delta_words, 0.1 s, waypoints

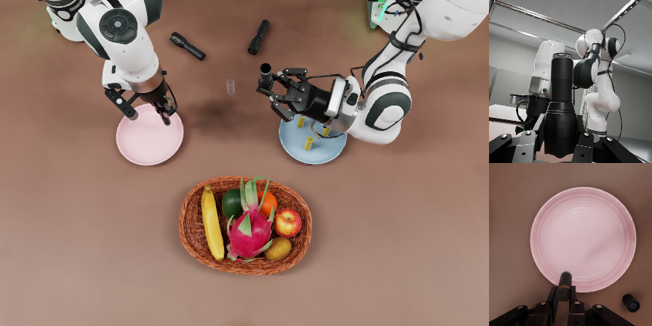R -238 916 468, -1 100 0, -71 -1 70, 17. L 34 776 470, -91 -35 22, 30 -17 94, 37. Camera 1050, -2 94 33, 100 2 0

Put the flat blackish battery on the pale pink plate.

R left 40 down 10 near 30 cw 8 close 17 L right 1 tipaway 0 close 37
